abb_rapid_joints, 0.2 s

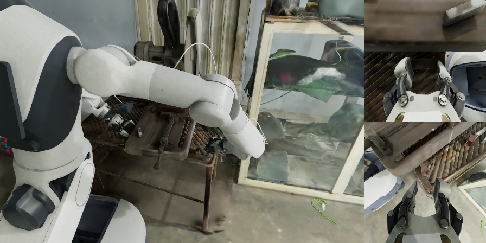R joints -100 -7 45 -61 -63 -39 -53, 288 -487 75, 53 66 -54, 78 -62 0, 39. L joints 40 -77 8 -59 47 -25 -2, 378 -86 29, 3 -76 -65, -100 -5 1, 60. Camera -541 -567 749, 81 18 -55, 22 -98 -1
T_ROB_R: MoveAbsJ [-100.5,-6.6,45.2,-61.4,-63.0,-39.1,-53.3], vmax, fine, tool0;
T_ROB_R: g_MoveTo 38.9;
T_ROB_L: MoveAbsJ [40.0,-77.4,8.5,-59.4,46.8,-25.1,-1.7], vmax, fine, tool0;
T_ROB_L: g_MoveTo 60.4;

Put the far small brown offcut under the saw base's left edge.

T_ROB_R: g_MoveTo 40.1;
T_ROB_L: MoveAbsJ [40.1,-79.0,8.9,-57.5,47.7,-25.4,-0.8], vmax, fine, tool0;
T_ROB_L: g_MoveTo 19.7;
